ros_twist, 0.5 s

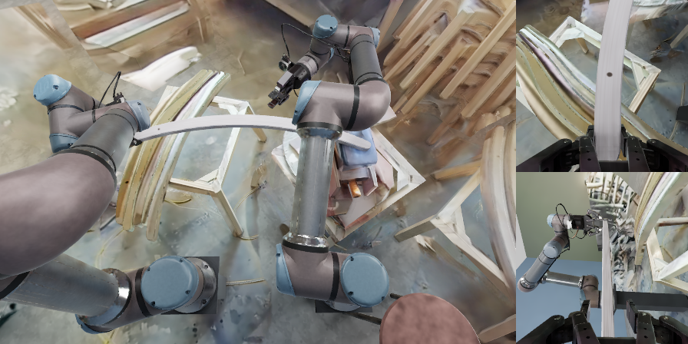R 597 -34 214, -74 67 -2, 5 2 -100, 52. L 456 428 210, 15 -22 -96, -93 -35 -6, 35. Camera -34 14 1018, 41 1 -91, -1 -100 -1

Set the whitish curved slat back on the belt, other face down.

right_twist: {linear: {x: -0.107, y: 0.070, z: -0.011}, angular: {x: -0.02, y: -0.03, z: -0.05}}
right_gripper: {position: 0.052}
left_twist: {linear: {x: 0.000, y: 0.000, z: 0.000}, angular: {x: 0.00, y: 0.00, z: 0.00}}
left_gripper: {position: 0.000}
